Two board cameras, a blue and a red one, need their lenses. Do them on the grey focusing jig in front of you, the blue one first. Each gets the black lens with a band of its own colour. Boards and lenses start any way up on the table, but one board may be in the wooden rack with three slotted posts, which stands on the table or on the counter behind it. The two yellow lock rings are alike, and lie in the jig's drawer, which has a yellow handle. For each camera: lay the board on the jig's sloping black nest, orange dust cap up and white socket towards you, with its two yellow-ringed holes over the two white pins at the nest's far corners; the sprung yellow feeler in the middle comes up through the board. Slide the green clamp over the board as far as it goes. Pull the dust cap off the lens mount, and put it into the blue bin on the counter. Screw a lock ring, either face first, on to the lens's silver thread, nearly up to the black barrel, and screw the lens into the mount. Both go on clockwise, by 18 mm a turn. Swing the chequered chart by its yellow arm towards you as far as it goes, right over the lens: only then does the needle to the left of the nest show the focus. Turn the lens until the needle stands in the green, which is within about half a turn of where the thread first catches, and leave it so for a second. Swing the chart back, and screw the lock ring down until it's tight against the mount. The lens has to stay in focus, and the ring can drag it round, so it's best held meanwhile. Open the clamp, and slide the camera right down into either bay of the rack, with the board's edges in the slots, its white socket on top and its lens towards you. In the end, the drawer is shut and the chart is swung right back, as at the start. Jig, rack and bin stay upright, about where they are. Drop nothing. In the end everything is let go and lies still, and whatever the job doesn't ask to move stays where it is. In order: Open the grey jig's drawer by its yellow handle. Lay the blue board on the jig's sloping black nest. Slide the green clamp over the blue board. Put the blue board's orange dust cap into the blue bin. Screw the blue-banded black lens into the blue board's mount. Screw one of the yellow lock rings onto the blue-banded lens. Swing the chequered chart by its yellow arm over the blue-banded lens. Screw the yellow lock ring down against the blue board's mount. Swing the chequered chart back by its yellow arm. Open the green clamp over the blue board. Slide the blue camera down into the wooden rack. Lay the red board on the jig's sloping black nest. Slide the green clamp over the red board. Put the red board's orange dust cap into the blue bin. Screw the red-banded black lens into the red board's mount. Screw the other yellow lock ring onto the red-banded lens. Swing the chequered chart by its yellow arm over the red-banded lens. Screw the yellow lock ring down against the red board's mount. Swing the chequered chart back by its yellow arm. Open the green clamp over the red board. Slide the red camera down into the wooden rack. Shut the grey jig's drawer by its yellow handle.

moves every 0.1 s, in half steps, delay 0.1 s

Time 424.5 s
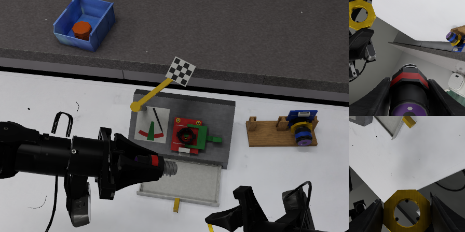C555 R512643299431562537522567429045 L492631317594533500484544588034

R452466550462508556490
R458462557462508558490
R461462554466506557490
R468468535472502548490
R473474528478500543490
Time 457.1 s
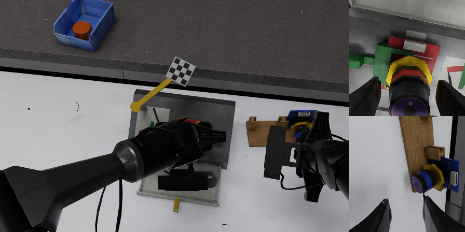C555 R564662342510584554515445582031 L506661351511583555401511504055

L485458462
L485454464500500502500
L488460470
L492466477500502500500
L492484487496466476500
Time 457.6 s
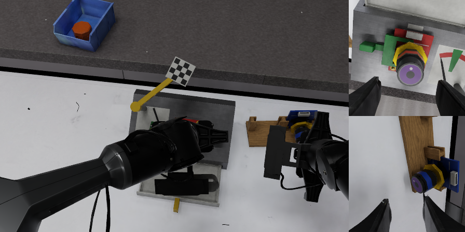C555 R564662342510584554515445582031 L505651345512582556401512504055

L493496493489432451500
L491504498485404432500
L492506500484394426500
L494506501484392424500
L496504501483392422500
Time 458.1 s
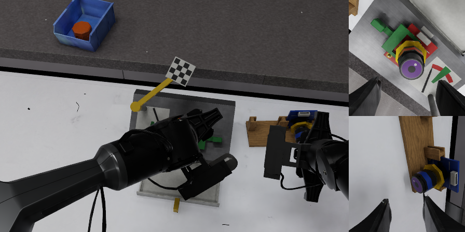C555 R564662342510584554515445582031 L505648344512581557422543456055

L496504503483392422500
L499502504485390421500
L498488509487422441500
L494472511491452461500
L488450523496474470500
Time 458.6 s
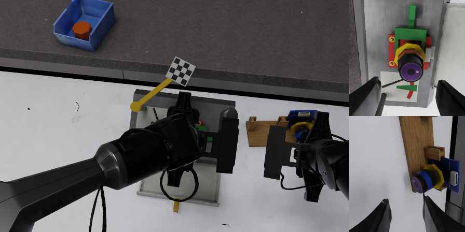C555 R564662342510584554515445582031 L505647344511581558492559420055

L481432530500478467500
L476432537503478461500
L477440541506478456500
L477454541506478454482
L476466537504478455482
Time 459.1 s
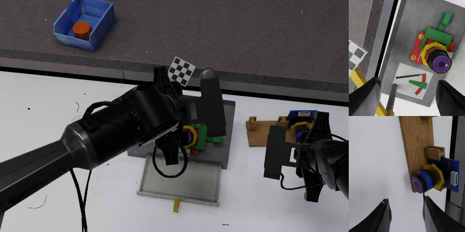C555 R564662342510584554515445582031 L501636349519578560516558420055

L474468535504478455490
L474464533506478454500
L474464535508480456500
L474464535510480455500
L479486530509484460500
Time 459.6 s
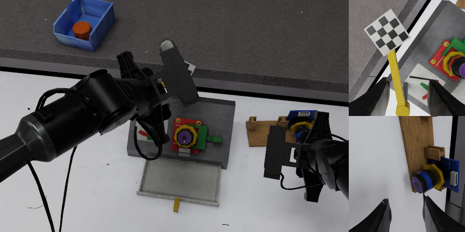C555 R564662342510584554515445582031 L493629355528570566543552426038

L484502525508488466500
L492512520507492474500
L497512515505496481500
L500508510503498485500
L501508508504498487500
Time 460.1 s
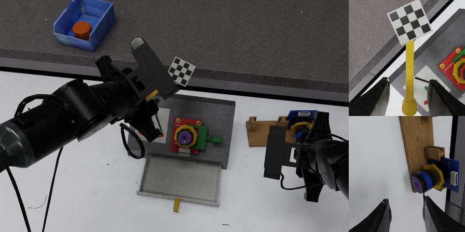C555 R564662342510584554515445582031 L487630358532563570559545433038

L503510507502498487500
L503510507502498489500
L501510508502500489500
L503504507502500491500
L506500509502502491500
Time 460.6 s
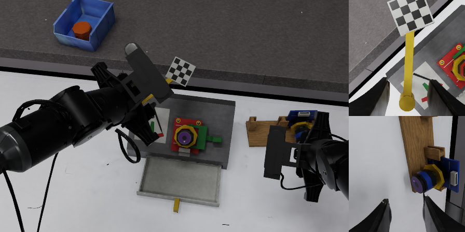C555 R564662342510584554515445582031 L486633357532563570562542434038

L510496508502502491500
L510496508505502493500
L512496508505502493500
L512496508505502493500
L509498506503502493500
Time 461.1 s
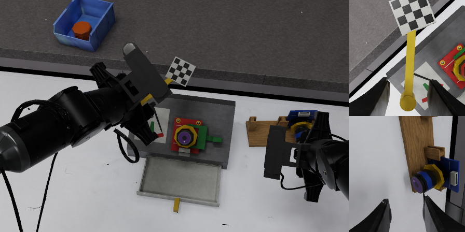C555 R564662342510584554515445582031 L486633358533562571563542434038

L505502505
L503504504
L500506502
L502506500
L500506500
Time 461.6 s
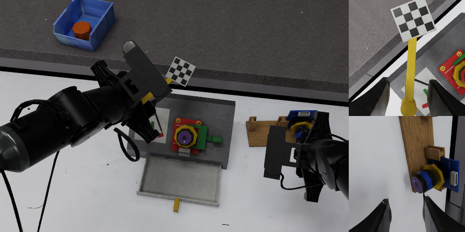C555 R564662342510584554515445582031 L486632359535560572563541434038

L500504500
L500504500
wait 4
L506502511
L512502522504500497500
L518512531
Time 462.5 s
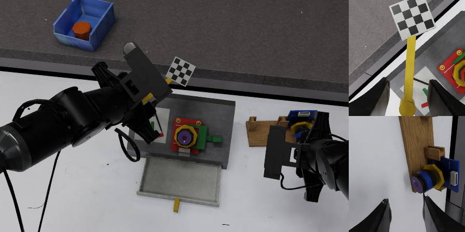C555 R564662342510584554515445582031 L487634359535561571563541434038

L521516535
L518518531502500500500
L513518528500498500500
L509504517
L504494509
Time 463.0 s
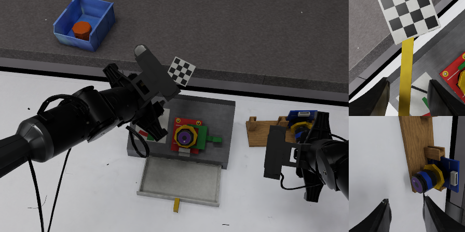C555 R564662342510584554515445582031 L490641364534562570563540434038

L503484506504500497470
L503480506504500497470
L503480506504500497483
L504484501
L504486501
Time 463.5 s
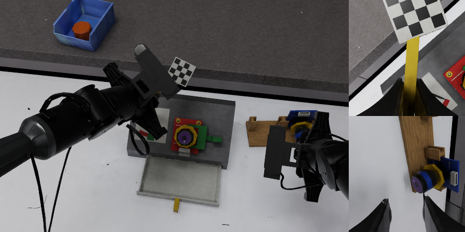C555 R564662342510584554515445582031 L489641365534562571563541434010

L504486501
L511492492500510502500
L515496485498522509500
L517500481501534518500
L518502476504540524500
L518504474505542526500
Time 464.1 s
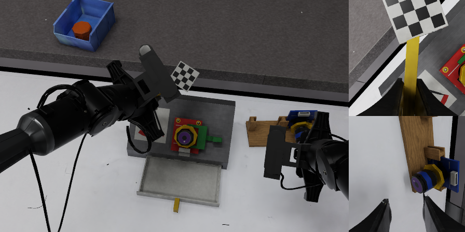C555 R564662342510584554515445582031 L490642364537565566552544427010

L516504475505542528500
L513506473506544529500
L511506471506544529500
L511508471506546529500
L509508470506546529500
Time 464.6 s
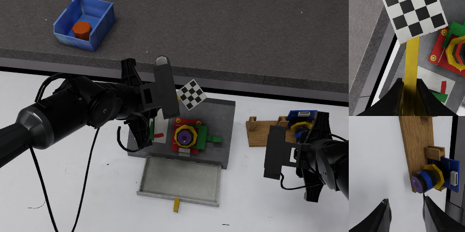C555 R564662342510584554515445582031 L492643361542571557519554418010

L507508470506544529500
L505508471506544529500
L502510469504544530500
L500510469503544528500
L501506475499530518500
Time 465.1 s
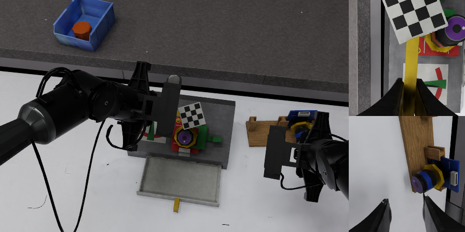C555 R564662342510584554515445582031 L492646358542577548483558421010

L499506476499530518500
L497506474500532520500
L498506476500532520500
L498506478499530518500
L500504480499526516500
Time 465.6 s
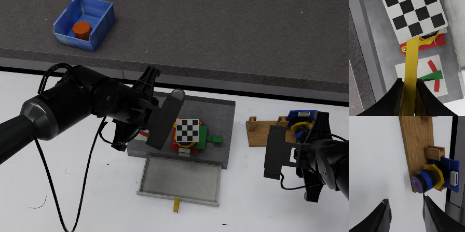C555 R564662342510584554515445582031 L491647356540582541459556428010

L500504480501524514500
L503502483500516508500
L503500485499512504500
L505498485496508503500
L505498485498508502500
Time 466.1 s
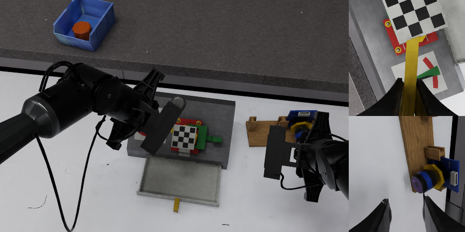C555 R564662342510584554515445582031 L491648355538584539449554433010

L503498485498506502500
L503498485498506502500
L504500487498506502500
L504500487498506502500
L504500487498506502500
L504500487
L502500489
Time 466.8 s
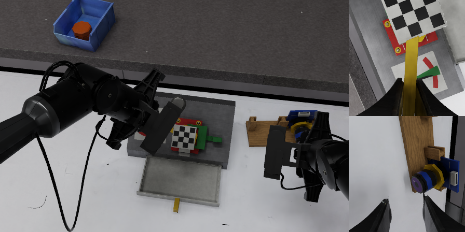C555 R564662342510584554515445582031 L491648355538584538449554433010

L502500489
L502500489
L502500489
L502500491
L502500491
L502500491
L503498493
L502500491
L502500491
L503500493
L503500493
L502500491
L502500491
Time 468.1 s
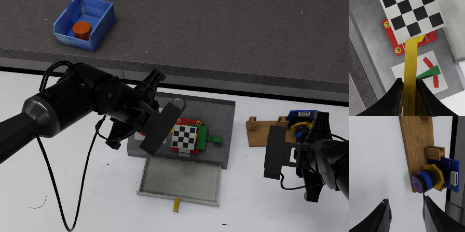C555 R564662342510584554515445582031 L491648355538584538447554434011

L503500493
L502500491
L502500491
L503500493
L502500491
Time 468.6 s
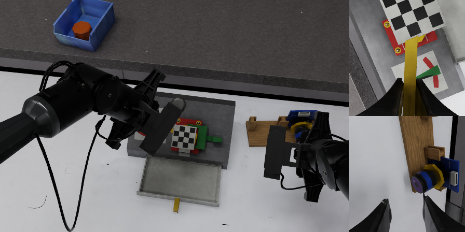C555 R564662342510584554515445582031 L491648355538584538447554434011

L502500491
L502500491
L502500491
L502500491
L506496497496488489500
